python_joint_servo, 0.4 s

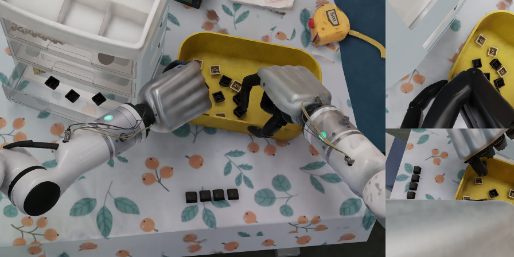R joints 25 -76 21 -109 -43 45 -42, 369 -194 84, -9 59 -80, 99 17 1, 29, tips -11 97 114, -27 122 138, -27 80 81, -39 88 64, -56 85 55. L joints -70 -115 -8 -61 70 47 64, 426 -86 48, 38 -7 -92, 29 -94 19, 3, tips 1 100 106, 23 108 136, 24 80 83, 37 88 66, 53 88 56. Camera 2 9 866, 41 -13 -90, -7 -99 11
right.servo_j([0.440, -1.335, 0.374, -1.908, -0.745, 0.783, -0.729])
right.gripper.move(0.029)
right.move_thumb(-0.011, 0.097, 0.114)
right.move_index(-0.027, 0.122, 0.138)
right.move_middle(-0.027, 0.080, 0.081)
right.move_ring(-0.039, 0.088, 0.064)
right.move_little(-0.056, 0.085, 0.055)
left.servo_j([-1.219, -2.010, -0.146, -1.063, 1.219, 0.828, 1.119])
left.gripper.move(0.003)
left.move_thumb(0.001, 0.100, 0.106)
left.move_index(0.023, 0.108, 0.136)
left.move_middle(0.024, 0.080, 0.083)
left.move_ring(0.037, 0.088, 0.066)
left.move_little(0.053, 0.088, 0.056)

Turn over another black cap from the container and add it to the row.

right.servo_j([0.680, -1.360, 0.387, -1.751, -0.554, 0.729, -0.796])
right.gripper.move(0.037)
right.move_thumb(-0.011, 0.097, 0.113)
left.gripper.move(0.000)
left.move_thumb(0.002, 0.100, 0.106)
left.move_index(0.023, 0.107, 0.136)
